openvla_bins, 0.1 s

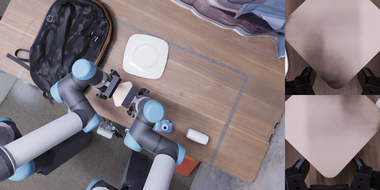R -38 25 1167, -29 -12 95, 52 -85 5, 58. L -133 -31 1171, 28 22 93, -50 86 -5, 58. Camera 1252, 0 -5 -100

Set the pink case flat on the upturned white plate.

130 124 128 128 128 128 173 130 124 128 128 128 128 174
